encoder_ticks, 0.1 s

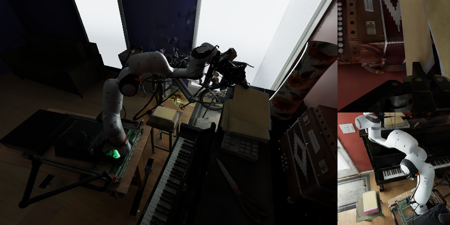R joints 36 15 -12 -74 -76 106 -4, 89 -731 702, -76 -63 -19, 14 12 -98, 4. Camera -556 -518 1102, 69 17 -70, 23 -97 0
2453,2214,1908,1211,1187,3250,1999,4

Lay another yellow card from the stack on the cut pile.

2452,2240,1910,1213,1194,3252,2019,0
